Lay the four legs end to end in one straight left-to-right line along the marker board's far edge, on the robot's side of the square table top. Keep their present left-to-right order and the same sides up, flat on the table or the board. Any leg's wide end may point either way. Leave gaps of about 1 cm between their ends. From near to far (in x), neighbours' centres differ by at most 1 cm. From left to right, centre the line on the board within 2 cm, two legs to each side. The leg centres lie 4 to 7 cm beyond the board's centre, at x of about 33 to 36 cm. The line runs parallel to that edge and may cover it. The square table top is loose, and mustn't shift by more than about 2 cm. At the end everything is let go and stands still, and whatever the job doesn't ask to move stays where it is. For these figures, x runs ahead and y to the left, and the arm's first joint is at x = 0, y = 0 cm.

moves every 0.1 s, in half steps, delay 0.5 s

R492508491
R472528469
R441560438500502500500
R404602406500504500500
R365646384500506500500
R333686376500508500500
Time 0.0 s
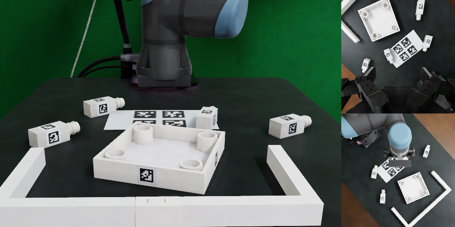C519 R501491436501600501421500561085

R361658405500506500500
R347680416500508500500
R340698435500508500500
R372662455500506500500
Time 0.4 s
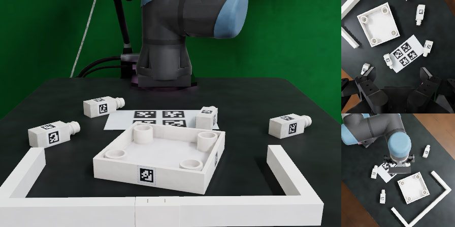C519 R495496429501600501421500561085

R364680470500506500500
R366686486500506500500
R369688499500506500500
R386674509500506500500
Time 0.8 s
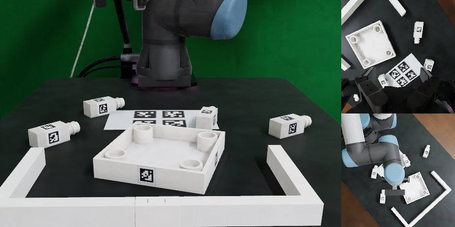C519 R479513417501600500423501563085

R413638515
R445594515
R469558513
R485532510
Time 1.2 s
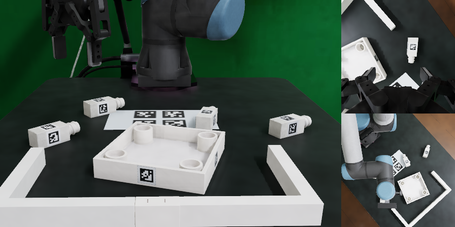C519 R460537410500600499425501566085

R494518508
R498510507
R501504504
hold
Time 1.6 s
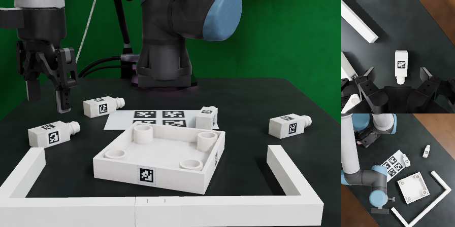C519 R448554411500600499426501567085

R503496500
R503494497
R503494497
R503494497
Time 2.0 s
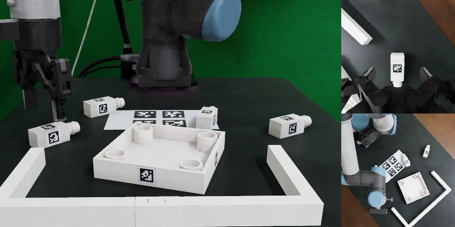C519 R446557412500600499426501567085

R500494497
R500496497
hold
hold
hold
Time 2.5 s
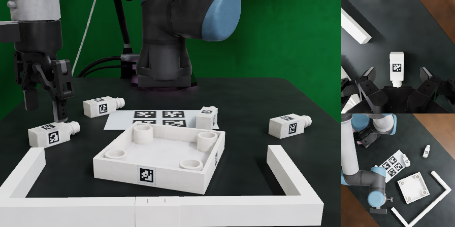C519 R447558412501600500426501567085

hold
R503510500501502502470
R507520502501502502470
R507532502500502500470
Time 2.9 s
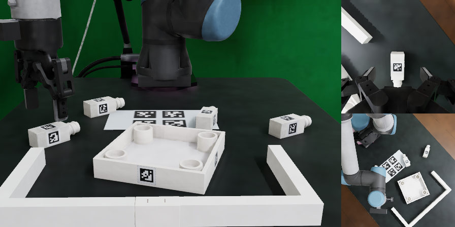C519 R447557412501600500426501567085

R507542505
R507548505502500499479
R504550505502500499494
R504550505
R504550505
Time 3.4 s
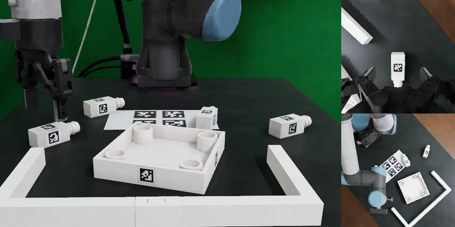C519 R447558412500600499426500568080

R504542505
R504528505502500499480
R504516505502500499480
R503508503502500499476
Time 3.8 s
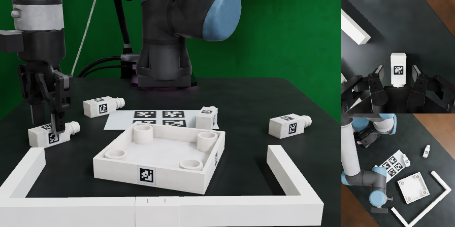C519 R447562412500600499427500568055

R503502503502500499476
R503500503502500499480
R503496503502500499492
R503494503500500500468
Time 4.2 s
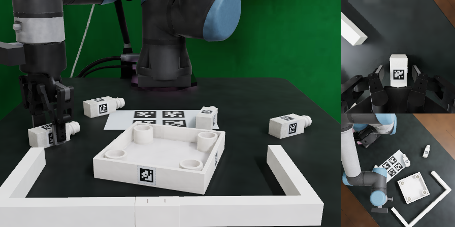C519 R447566412500600499427500568055

R503492503500500500469
R501480502500500500472
R503472503500500500472
R503462503502500499472
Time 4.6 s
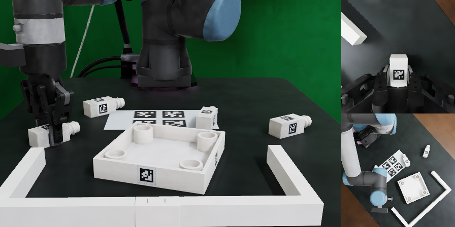C519 R448567412500600500427500568031

R501456502
R501454502
R501458502
R501470502
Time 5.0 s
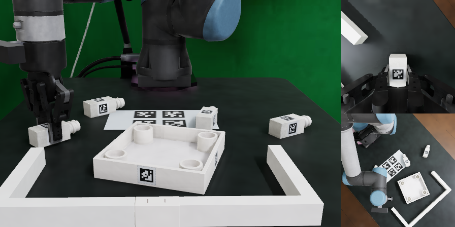C519 R448565412500600500427500568028

R500480503
R500490503
R500496503
R498498501
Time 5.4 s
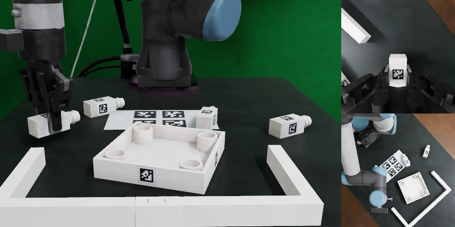C519 R448560412500600500427500568028

hold
hold
R503500510500512500490
R509500521500522500490
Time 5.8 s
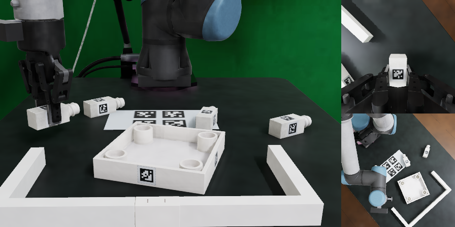C519 R448557412500600500426500568028

R514500530500534500490
R518502534500540500490
R521502537500544500490
R520502540500546500490
R520502540500546500490
R520502540500546500490
R520502540500546500490
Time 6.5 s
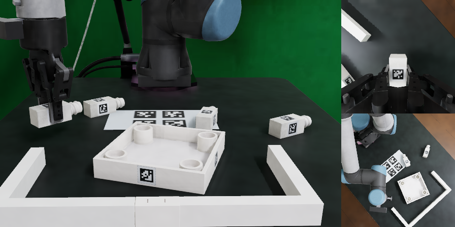C519 R449557414501600500432500573028

R520502540500546500490
R520504540500548500490
R520506540498548501490
R519510539498548501490
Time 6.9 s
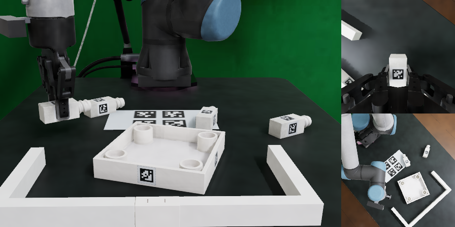C519 R451557419501600500446500584028

R518516537500548500490
R517524533500546500490
R516530528500546500490
R511536519500538500490
